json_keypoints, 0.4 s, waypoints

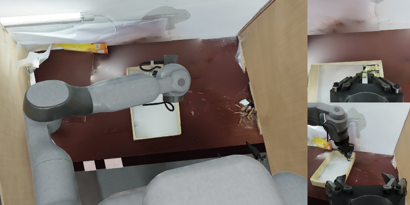R 125 -219 222, 85 13 -51, 14 -99 -2, 89. L 435 -90 26, 35 2 -94, -17 -98 -8, 13. Camera 123 16 1340, 16 -4 -99, -23 -97 0
{"right": {"points": [22.7, -234.2, 282.9, 117.6, -164.6, 223.4, 132.4, -273.0, 220.9]}, "left": {"points": [392.6, -92.1, 138.0, 432.1, -106.5, 24.4, 437.7, -74.0, 27.0]}}

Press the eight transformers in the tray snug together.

{"right": {"points": [22.8, -234.2, 283.1, 117.8, -164.7, 223.5, 132.5, -273.0, 221.0]}, "left": {"points": [389.6, -91.1, 143.0, 428.6, -105.6, 29.2, 434.3, -72.8, 31.8]}}
